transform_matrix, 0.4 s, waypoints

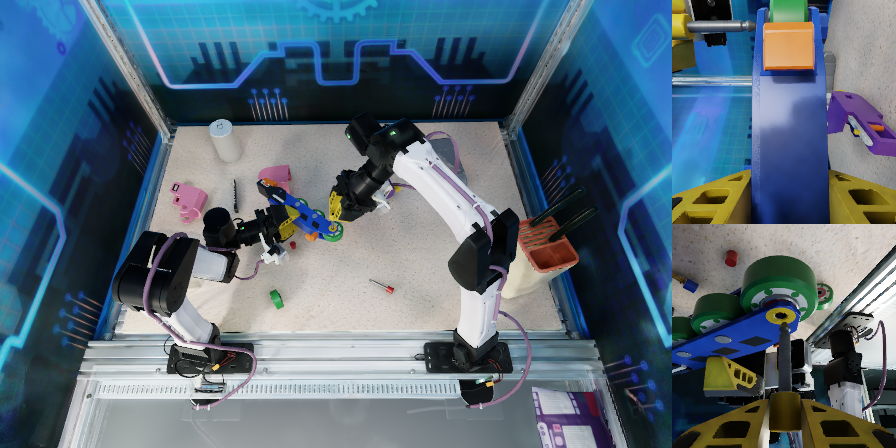R 266 3 240, -22 58 -78, -95 -31 3, 14. L 300 103 160, 36 -93 -3, -4 2 -100, 33. Camera -164 -8 951, 49 1 -87, 0 -100 -2
right matrix: 0.228 -0.949 -0.217 0.266 -0.750 -0.313 0.583 0.003 -0.621 0.030 -0.783 0.240; gripper: 0.014
left matrix: -0.932 -0.044 0.359 0.300 -0.360 0.016 -0.933 0.103 0.035 -0.999 -0.031 0.160; gripper: 0.033

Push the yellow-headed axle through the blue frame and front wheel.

right matrix: 0.230 -0.949 -0.216 0.269 -0.761 -0.313 0.569 0.004 -0.607 0.033 -0.794 0.221; gripper: 0.000
left matrix: -0.933 -0.045 0.357 0.300 -0.358 0.017 -0.934 0.102 0.036 -0.999 -0.032 0.160; gripper: 0.019
